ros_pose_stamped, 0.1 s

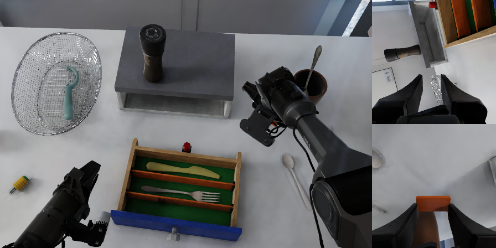R 483 -213 68, 30 -21 -93, 62 79 2, 45. L 286 180 142, 88 -35 -34, -25 28 -93, 28. Camera 5 7 861, 49 -1 -87, 2 -100 3
right_pose: {position: {x: 0.4831, y: -0.2126, z: 0.0675}, orientation: {x: 0.324, y: 0.928, z: -0.049, w: 0.177}}
right_gripper: {position: 0.0448}
left_pose: {position: {x: 0.2856, y: 0.1805, z: 0.1421}, orientation: {x: -0.402, y: 0.712, z: -0.448, w: 0.362}}
left_gripper: {position: 0.0277}

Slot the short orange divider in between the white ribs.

right_pose: {position: {x: 0.4766, y: -0.2217, z: 0.0876}, orientation: {x: 0.396, y: 0.901, z: -0.012, w: 0.175}}
right_gripper: {position: 0.0000}
left_pose: {position: {x: 0.3095, y: 0.1777, z: 0.1379}, orientation: {x: -0.471, y: 0.692, z: -0.441, w: 0.323}}
left_gripper: {position: 0.0264}
